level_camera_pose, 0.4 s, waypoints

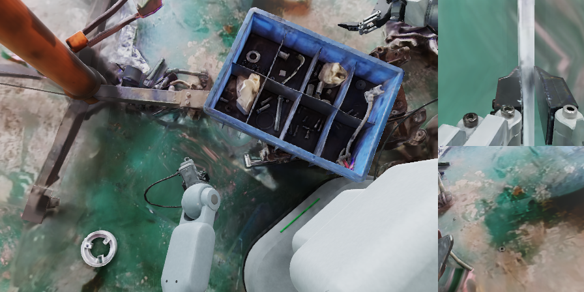R 361 751 514, -71 59 39, 50 3 86, 101. L -91 1055 71, -15 94 31, 89 -1 45, 10. Camera 1120, 0 99 16, 100 0 0
R590688379429559539550503586101 L477764268485594531589499545010

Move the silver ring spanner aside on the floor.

L439763285481594529584500555000
